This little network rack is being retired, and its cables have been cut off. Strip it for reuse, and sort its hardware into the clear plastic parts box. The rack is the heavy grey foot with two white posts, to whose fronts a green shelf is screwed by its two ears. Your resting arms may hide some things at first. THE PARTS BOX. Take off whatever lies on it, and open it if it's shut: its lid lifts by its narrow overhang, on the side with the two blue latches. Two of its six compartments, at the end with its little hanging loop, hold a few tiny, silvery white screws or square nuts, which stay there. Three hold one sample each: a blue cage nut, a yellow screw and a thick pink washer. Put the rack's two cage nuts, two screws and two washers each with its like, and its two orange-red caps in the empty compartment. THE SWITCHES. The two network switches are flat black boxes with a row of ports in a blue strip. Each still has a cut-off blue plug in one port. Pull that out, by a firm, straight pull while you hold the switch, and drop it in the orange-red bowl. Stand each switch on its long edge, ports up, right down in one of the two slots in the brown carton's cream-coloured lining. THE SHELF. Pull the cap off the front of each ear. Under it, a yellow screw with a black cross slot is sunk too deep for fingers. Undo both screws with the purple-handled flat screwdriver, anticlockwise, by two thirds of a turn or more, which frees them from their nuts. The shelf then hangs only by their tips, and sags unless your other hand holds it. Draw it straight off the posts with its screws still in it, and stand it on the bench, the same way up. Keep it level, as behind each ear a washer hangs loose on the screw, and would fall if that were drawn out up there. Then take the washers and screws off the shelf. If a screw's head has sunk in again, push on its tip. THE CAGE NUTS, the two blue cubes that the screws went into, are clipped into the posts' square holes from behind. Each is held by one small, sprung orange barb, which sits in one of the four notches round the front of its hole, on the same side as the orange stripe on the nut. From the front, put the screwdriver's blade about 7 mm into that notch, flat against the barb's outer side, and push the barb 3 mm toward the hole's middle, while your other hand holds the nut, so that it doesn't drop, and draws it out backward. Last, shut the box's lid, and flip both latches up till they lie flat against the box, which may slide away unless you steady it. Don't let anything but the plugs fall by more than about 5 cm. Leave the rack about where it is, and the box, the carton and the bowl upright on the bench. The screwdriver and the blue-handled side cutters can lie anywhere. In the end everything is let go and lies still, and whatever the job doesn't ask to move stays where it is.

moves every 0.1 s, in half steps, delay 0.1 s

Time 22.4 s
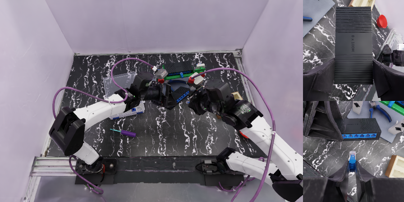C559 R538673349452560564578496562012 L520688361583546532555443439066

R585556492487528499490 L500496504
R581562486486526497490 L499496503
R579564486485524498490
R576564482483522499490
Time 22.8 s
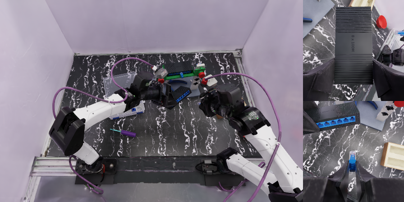C559 R551678349464561570588496548012 L520687362583545532554443439066

R575562483483520499490
R570560484485518498490
R569562482483516499490
R568564481484516501490
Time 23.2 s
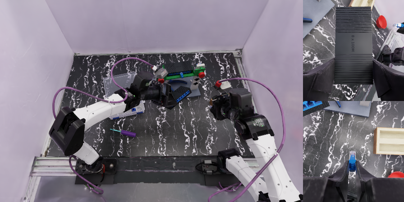C559 R565684348477564573595498532012 L520687362583545532554443439066

R558554483487512501490
R555554482487510501490
R554554485487508501490
R550550485488508503490
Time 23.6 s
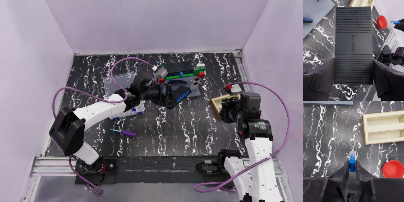C559 R577690347488568573598499518012 L520687362583545532555443439066

R551552484488510503490
R553554486489508505490
R554556487489510505490
R559558489489512505490
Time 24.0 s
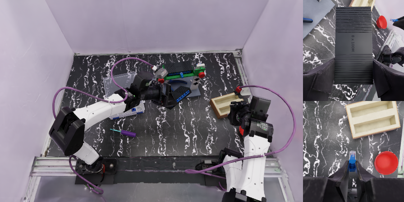C559 R588696344497571571600499505012 L520687362583545532555443439066

R560554493490512504490
R563550495495512503490
R568554495495514503490
R566556496497514502490
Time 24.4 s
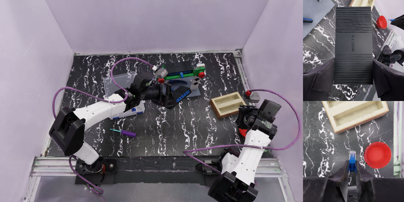C559 R600703342506575566600500492012 L520687362583545532555443439066

R564556497498514501490
R542540502500508500490
R534534502502506499490
R530530502502506499490
